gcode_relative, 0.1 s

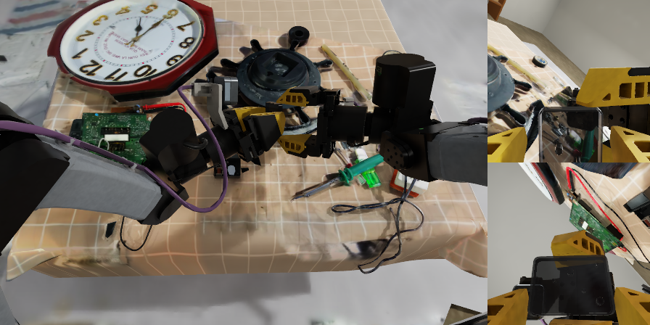R 355 -79 147, 32 90 -30, -66 -2 -75, 55. L 365 -55 148, 56 -83 1, -67 -44 60, 53. Camera 44 -8 550, 49 0 -87, -1 -100 0

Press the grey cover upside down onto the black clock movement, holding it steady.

T1 G91 G1 X0.8 Y-5.6 Z-2.6 A-2.7 B-1.3 C0.2 S50.4
T2 G91 G1 X-1.8 Y8.1 Z-1.4 A1.7 B1.2 C-1.5 S48.3
